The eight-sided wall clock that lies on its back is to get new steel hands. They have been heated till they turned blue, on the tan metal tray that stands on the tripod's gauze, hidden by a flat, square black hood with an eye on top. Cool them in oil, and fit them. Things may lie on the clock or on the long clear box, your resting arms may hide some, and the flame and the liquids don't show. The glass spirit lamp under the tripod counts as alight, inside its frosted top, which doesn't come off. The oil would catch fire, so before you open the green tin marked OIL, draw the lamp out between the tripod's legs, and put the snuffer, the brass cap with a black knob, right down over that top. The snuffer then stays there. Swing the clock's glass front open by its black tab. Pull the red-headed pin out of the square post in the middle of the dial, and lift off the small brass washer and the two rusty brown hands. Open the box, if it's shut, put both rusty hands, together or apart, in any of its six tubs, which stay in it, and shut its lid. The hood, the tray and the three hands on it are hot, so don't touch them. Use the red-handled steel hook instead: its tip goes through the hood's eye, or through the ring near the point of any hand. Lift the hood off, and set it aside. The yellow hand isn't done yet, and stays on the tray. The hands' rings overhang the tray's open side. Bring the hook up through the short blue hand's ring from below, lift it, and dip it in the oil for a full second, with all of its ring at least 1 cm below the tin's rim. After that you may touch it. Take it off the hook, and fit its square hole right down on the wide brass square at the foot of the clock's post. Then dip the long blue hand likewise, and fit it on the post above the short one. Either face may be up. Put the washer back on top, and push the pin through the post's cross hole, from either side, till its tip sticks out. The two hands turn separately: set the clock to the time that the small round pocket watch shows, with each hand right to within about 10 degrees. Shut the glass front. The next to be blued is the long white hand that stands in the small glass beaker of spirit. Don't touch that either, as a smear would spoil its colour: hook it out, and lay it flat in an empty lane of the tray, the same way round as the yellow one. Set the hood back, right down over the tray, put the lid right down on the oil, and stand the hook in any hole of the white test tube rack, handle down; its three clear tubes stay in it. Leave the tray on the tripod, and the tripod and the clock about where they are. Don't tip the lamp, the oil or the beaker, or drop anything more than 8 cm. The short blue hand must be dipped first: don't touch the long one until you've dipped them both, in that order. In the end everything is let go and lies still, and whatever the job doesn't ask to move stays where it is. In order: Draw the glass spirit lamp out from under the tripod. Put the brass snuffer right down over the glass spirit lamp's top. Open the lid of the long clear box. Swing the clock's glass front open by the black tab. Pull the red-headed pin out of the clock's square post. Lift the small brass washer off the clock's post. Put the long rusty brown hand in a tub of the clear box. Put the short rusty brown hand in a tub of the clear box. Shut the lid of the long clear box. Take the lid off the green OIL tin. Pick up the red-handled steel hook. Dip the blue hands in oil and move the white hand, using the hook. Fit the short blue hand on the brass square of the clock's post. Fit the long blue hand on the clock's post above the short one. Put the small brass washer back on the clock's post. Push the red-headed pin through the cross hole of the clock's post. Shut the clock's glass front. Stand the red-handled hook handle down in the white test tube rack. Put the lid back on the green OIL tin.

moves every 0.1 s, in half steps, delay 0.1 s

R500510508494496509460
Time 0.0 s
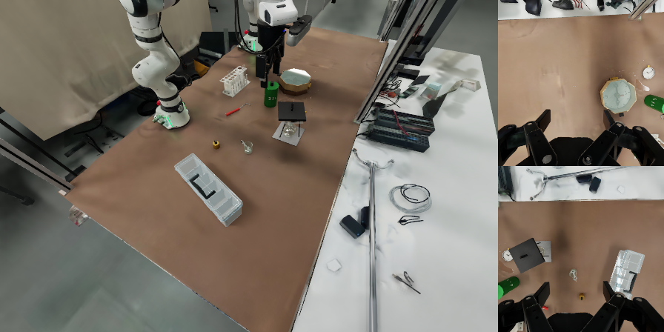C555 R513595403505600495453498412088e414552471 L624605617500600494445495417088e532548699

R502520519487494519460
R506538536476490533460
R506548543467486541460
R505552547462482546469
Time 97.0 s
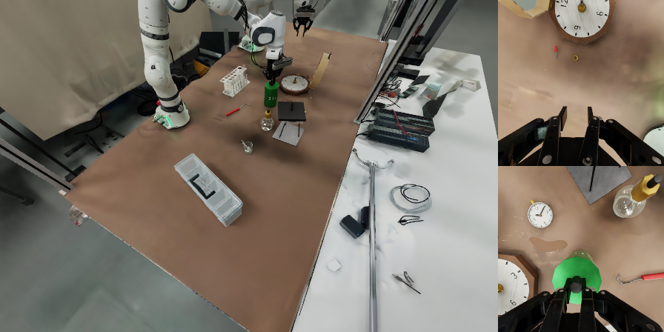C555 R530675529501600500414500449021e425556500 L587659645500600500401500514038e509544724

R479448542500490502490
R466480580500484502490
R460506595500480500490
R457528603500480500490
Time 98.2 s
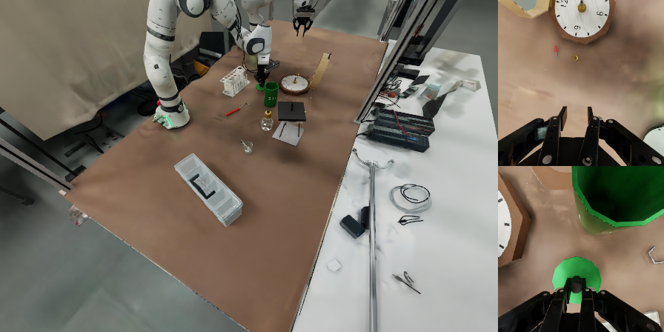C555 R517704560500600500427500432021e434565512 L587659645500600500401500514038e509544724

R503534503
R504518501
R502514500
R502506500
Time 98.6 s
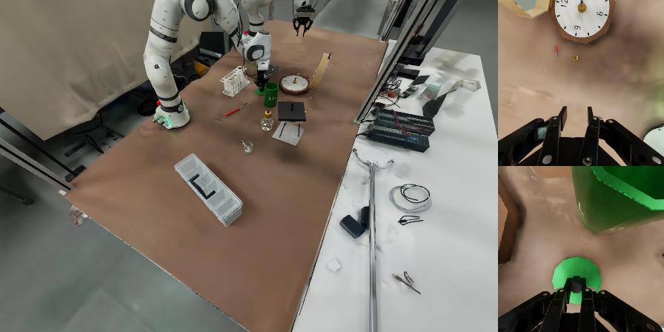C555 R517709560500600500427500432021e437569513 L587659645500600500401500514038e509544724

hold
R502502500500500500523
R502502500500500500523
R502502500500500500523
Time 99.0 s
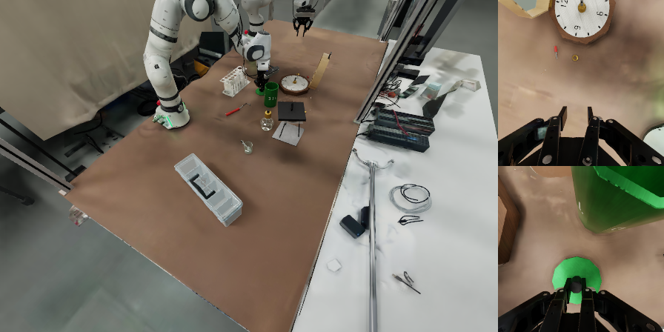C555 R517709560500600500427500432029e437569513 L587659645500600500401500514038e509544724

R502500500500500500515
R502500500500500500505
hold
hold
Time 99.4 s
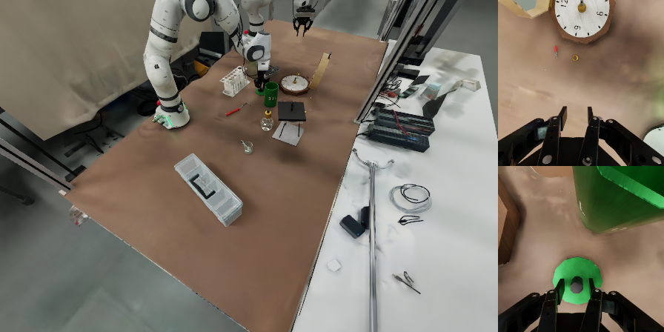C555 R517709560501600500427500432044e436568513 L587659645500600500401500514038e509544724

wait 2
R500472498
R499444498
R495404486500496502500
R489390479
R489390469501494502500
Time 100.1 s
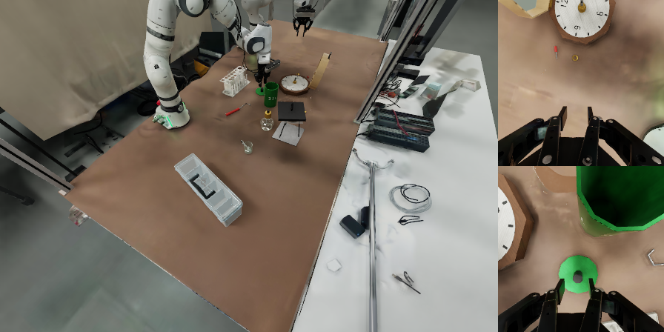C555 R518693558501600499428500431044e430562509 L587659645500600500401500514038e509544724

R487396462501492502500
R486400457501492502500
R486398455500490500500
R484398455500490500500 L482506479500504502500
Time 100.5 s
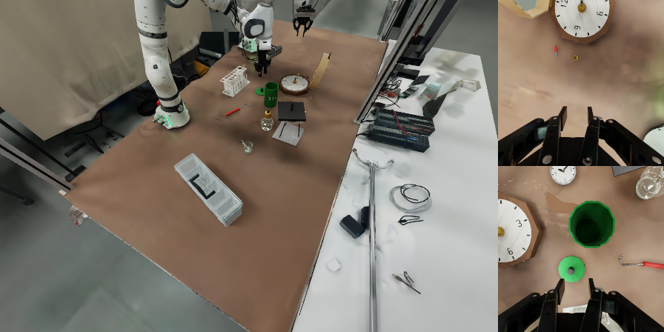C555 R516670549501600499433500426044e418553502 L587659645500600500401500514038e509544723

R483402453501490502500 L463512456498508501500
R487404445501490502500 L440520426493512502500
R487404443501488502500 L432524414491514502500
R484408440502486500500 L427526412491514502500
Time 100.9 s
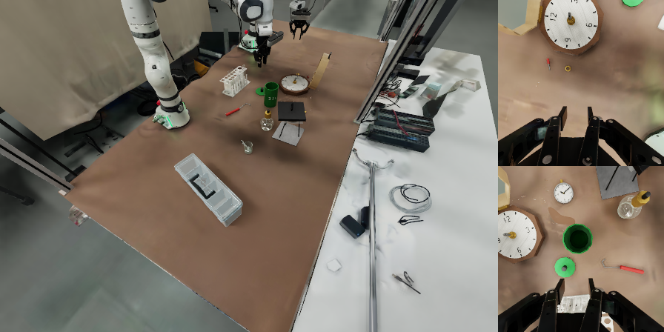C555 R514650538501600499439500421044e406548497 L576662632498600496403499522038e511543720

R483410436502486500500 L427526410491514502500
R482418428500486502500 L429524411491514502500
R483422426500484502500 L429524411491514504500
R484428420501482502500 L429524411491514504500
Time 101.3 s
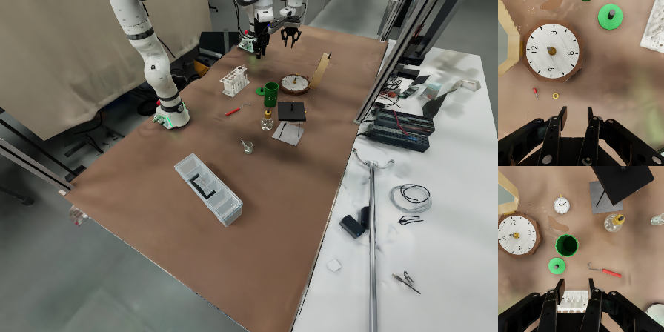C555 R511631523501600499447500415044e396545492 L560667614496600491406500533038e513544712

R482432413502482500500 L429524411491514504500
R479440408502482500500 L429524411493514504500
R479446408500480500500 L427524410493514504500
R479466400500480502500 L429524409493514504500
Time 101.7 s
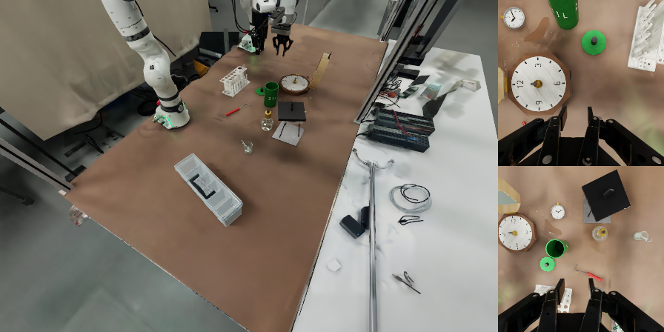C555 R508618504501600500459500409044e388545488 L545672596493599486410499543038e515545701

R480480396500478502500 L429524411491514504500
R480514394500478500500 L429522411493514504500
R479536400500480500500 L429524411493516504500
R483562416500482500500 L428524408493516504500
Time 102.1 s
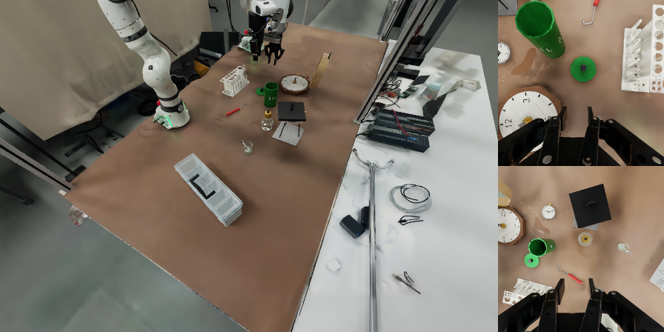C555 R504619481500600499474499404044e384545486 L529676578488598482415500553038e517549687

R488570429500484500500 L429524409492514506500
R491558451500488498500 L429524411492514506500
R494542466500492498500 L429522411492514506500
R497514485 L427524410493514504500
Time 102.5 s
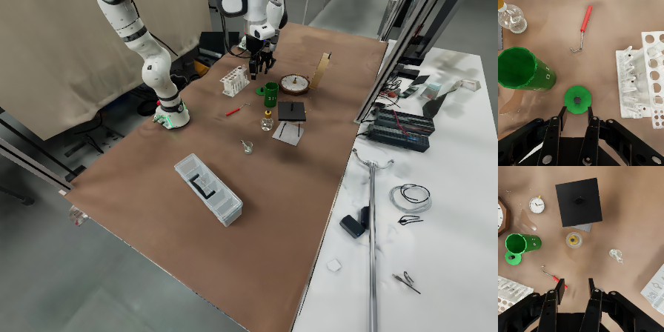C555 R502631469500600499482500402044e384545484 L514681559482596479422499562038e518556673

R499502498 L428524408495514505500
L429522409494514507500
L429524409494514507500
L429524411494516507500
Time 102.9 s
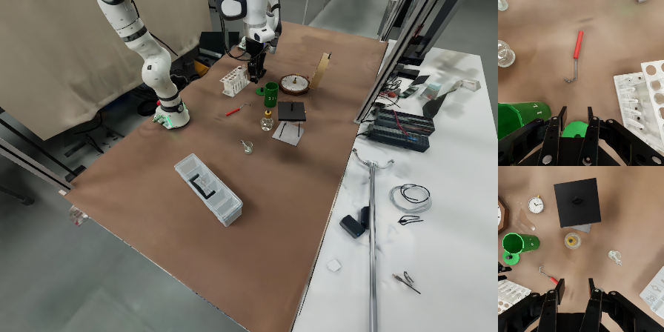C555 R502631469501600499483499402044e384545484 L498686541476594476429500570038e517567659

L427524410495516505500
L428522408497516505500
L429522409496514507500
L432526414496514507500
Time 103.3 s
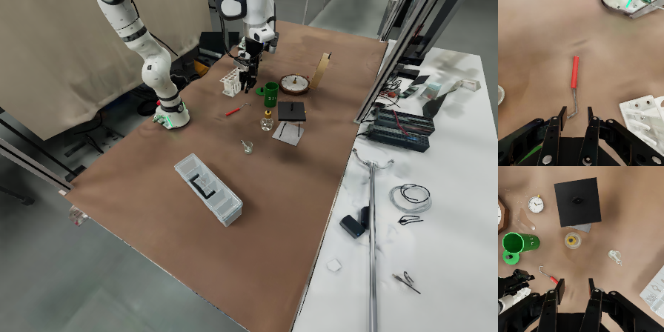C555 R502631469501600499483500401044e383545484 L482690523469592476438499578038e515582647

L437532419495514505500
L461540449497508503500
L481544475
L503526497
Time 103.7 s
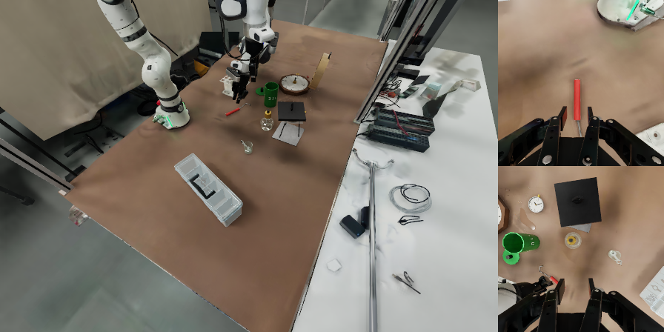C555 R502631469501600499483500401044e383545484 L473699512465591477442499582038e512597639

L501504496
L497494497
hold
hold
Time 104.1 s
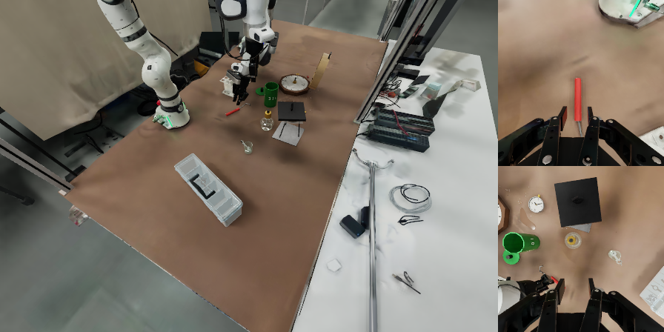C555 R502631469501600500483500401044e383545484 L474699512465591476443499582038e512600638

hold
L497526497500496500500
L493548494500492500500
L494558492
L498548493
